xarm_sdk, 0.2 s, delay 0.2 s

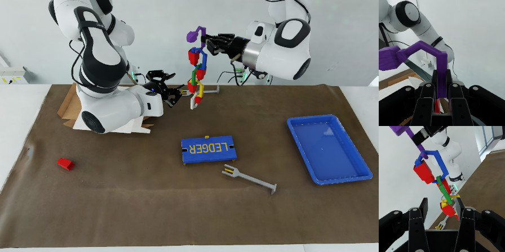R 452 -65 319, -74 61 -28, 66 61 -44, 48. L 329 37 409, -62 -77 -13, -77 63 -10, 14. Camera 1041 -46 876, -58 3 -82, 2 100 2
right.set_servo_cartesian([451.6, -65.2, 319.0, -122.4, -59.0, 79.2])
right.set_gripper_position(470)
left.set_servo_cartesian([329.5, 37.2, 408.7, -142.3, -80.8, -166.8])
left.set_gripper_position(134)

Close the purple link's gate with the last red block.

right.set_servo_cartesian([464.2, -113.2, 296.8, -122.1, -37.6, 72.0])
right.set_gripper_position(466)
left.set_servo_cartesian([322.7, 39.4, 408.0, -163.9, -75.9, -140.1])
left.set_gripper_position(0)
